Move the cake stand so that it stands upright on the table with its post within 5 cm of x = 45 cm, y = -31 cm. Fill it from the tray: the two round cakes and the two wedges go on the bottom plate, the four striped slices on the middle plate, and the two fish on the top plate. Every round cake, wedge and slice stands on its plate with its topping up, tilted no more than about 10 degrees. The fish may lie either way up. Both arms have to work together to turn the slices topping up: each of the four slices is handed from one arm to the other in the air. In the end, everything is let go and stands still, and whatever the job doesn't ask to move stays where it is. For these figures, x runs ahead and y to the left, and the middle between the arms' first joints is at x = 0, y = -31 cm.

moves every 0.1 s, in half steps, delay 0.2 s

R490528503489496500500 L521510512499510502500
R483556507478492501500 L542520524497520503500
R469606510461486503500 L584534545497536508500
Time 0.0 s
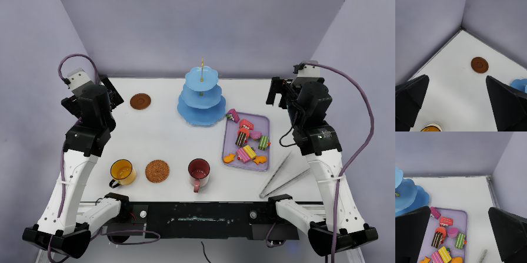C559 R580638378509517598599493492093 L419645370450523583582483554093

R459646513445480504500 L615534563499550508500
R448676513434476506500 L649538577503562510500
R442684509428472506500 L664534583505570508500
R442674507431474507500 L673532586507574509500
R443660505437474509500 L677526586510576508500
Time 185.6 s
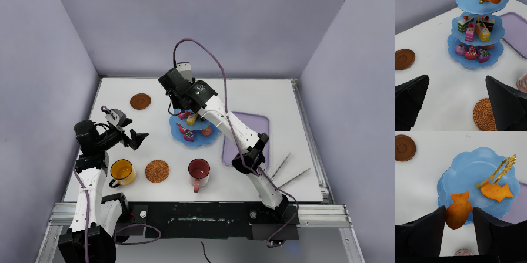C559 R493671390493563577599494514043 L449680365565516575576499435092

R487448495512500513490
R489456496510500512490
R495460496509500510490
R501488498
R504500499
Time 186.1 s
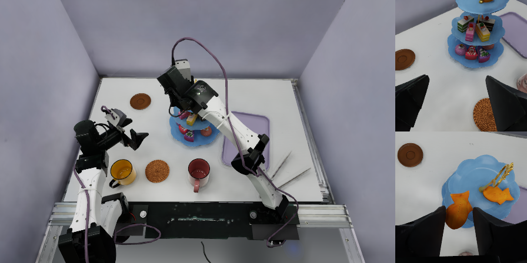C559 R490666390489558580599498515043 L449680365565516575576499435092

R505494498
R505492498
R503492497
R503492499
R502490501
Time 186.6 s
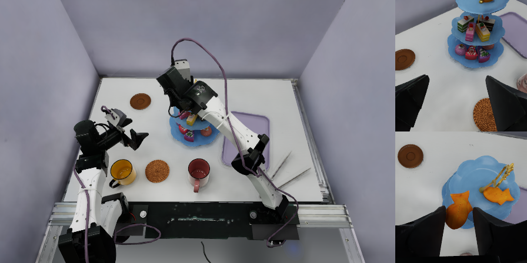C559 R490667390490558581599497515043 L449680365565516575576499435092

R500494500
R500494500
R500494500
hold
hold
hold
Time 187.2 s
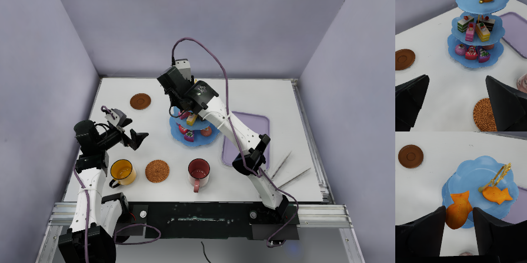C559 R491666390490558581599497515043 L449680365565516575576499435092

R508490501501500503490
R515484501502500505490
R523496513
R526512522498500506490
R523532532498500506490
R518548538496498505490
R506560530495496502490
R494552521497492503490
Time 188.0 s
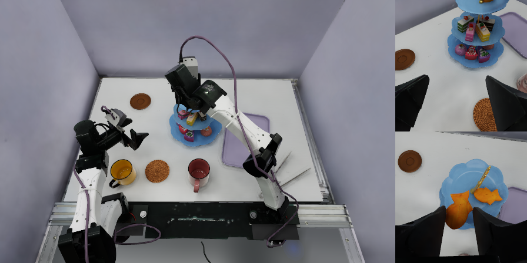C559 R497664392490556582599500512043 L449680365565516575576499435092

R487544512499492504490
R487540508501492504490
R490536505501492504490
R492534505499494504490
R492526505499494504490
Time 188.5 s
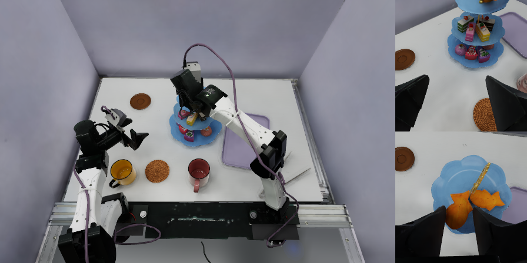C559 R498673395490557581599500513043 L449680365565516575576499435092

R490522505497494501490
R493528508496498499490
R493530512498500495490
R495530513
R495530513
